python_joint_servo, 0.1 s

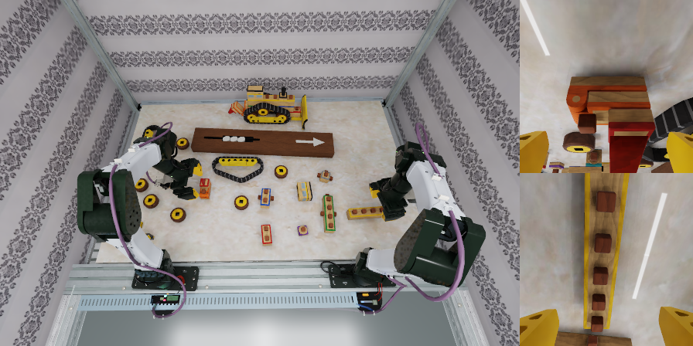R joints -21 80 57 -70 0 60, 198 -379 93, -5 1 -100, -98 -17 5, 65. L joints 2 99 66 -56 27 -88, 300 229 64, -1 -44 -90, 100 -4 1, 77. Camera -102 2 848, 49 1 -87, -1 -100 -1
right.servo_j([-0.368, 1.397, 1.000, -1.225, 0.001, 1.049])
right.gripper.move(0.065)
left.servo_j([0.042, 1.735, 1.144, -0.977, 0.463, -1.535])
left.gripper.move(0.077)

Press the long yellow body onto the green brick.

right.servo_j([-0.384, 1.352, 0.955, -1.165, -0.012, 1.120])
right.gripper.move(0.066)
